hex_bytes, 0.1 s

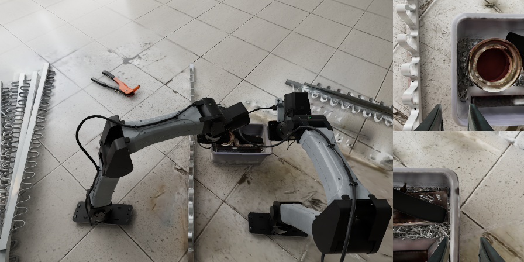R 299 657 440, 5 86 50, 100 -6 0, 26. L 64 658 421, 5 90 43, 100 -5 -1, 23. Camera 828, 1 83 56, 100 -1 0

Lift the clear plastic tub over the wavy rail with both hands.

done
